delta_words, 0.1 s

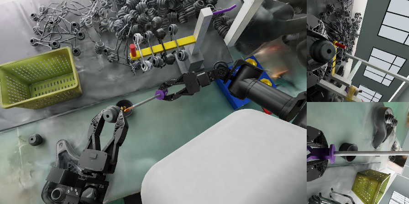R 31 811 278, -89 41 -21, -36 -33 88, 24. L -114 567 139, 21 9 97, 92 -35 -16, 49. Camera 894, 0 96 29, 100 0 0

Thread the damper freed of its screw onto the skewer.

R right 0 close 24 L right 4 tipaway 2 cw 1 tipright 1 close 42
